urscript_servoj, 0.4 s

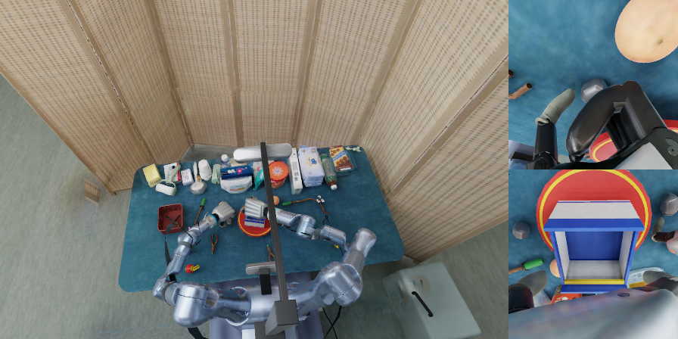R joints 37 -104 66 -110 -143 -34 -28, 403 2 173, 31 -8 -95, 24 97 0, 98, tips -13 69 140, -17 156 143, -32 80 99, -43 85 79, -59 88 69. L joints -19 -114 -78 -76 -83 30 -113, 422 144 23, -23 -24 -94, 73 -68 0, 46, tips 16 88 126, 33 133 145, 27 81 76, 46 85 70, 60 86 57. Camera -117 35 1324, 54 -3 -84, -8 -100 -2
servoj([0.6431, -1.8083, 1.1484, -1.9245, -2.4980, -0.6005, -0.4939]) # right
rq_move(16) # right
set_thumb([-0.013, 0.069, 0.140]) # right
set_index([-0.017, 0.156, 0.143]) # right
set_middle([-0.032, 0.080, 0.099]) # right
set_ring([-0.043, 0.085, 0.079]) # right
set_little([-0.059, 0.088, 0.069]) # right
servoj([-0.3270, -1.9941, -1.3692, -1.3280, -1.4411, 0.5304, -1.9729]) # left
rq_move(143) # left
set_thumb([0.016, 0.088, 0.126]) # left
set_index([0.033, 0.133, 0.145]) # left
set_middle([0.027, 0.081, 0.076]) # left
set_ring([0.046, 0.085, 0.070]) # left
set_little([0.060, 0.086, 0.057]) # left

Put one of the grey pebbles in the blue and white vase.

rq_move(1) # right
servoj([-0.3386, -2.0040, -1.3601, -1.2794, -1.5000, 0.5160, -1.9130]) # left
rq_move(137) # left
set_thumb([0.015, 0.089, 0.125]) # left
set_index([0.033, 0.132, 0.145]) # left
